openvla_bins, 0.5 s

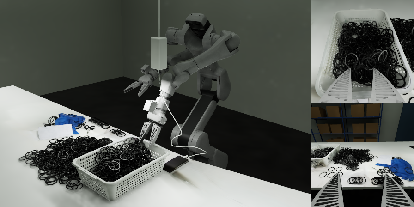R -150 -69 2123, -62 60 -51, -74 -21 64, 119. L -48 196 1633, -38 92 -6, -70 -24 67, 59. Camera 879, 0 -94 -34

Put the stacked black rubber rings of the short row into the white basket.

128 128 128 128 128 128 253 104 86 167 133 131 127 168
